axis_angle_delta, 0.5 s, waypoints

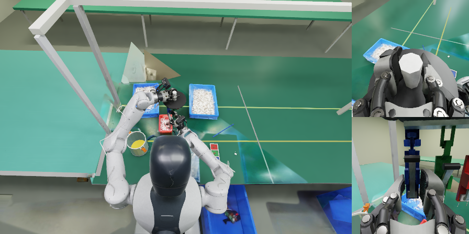R 556 9 448, 68 62 38, 68 -74 0, 24. L 608 -36 593, 41 -89 -21, -91 -42 0, 26. Camera -108 -20 1408, 55 -1 -84, 2 -100 2

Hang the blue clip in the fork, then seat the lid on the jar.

right position: 0.0 0.0 -0.9; rotation: -0.86 -0.21 0.47 0.2; gripper: 0.0
left position: -0.1 0.0 0.0; rotation: -0.63 0.41 -0.66 0.1; gripper: 0.0
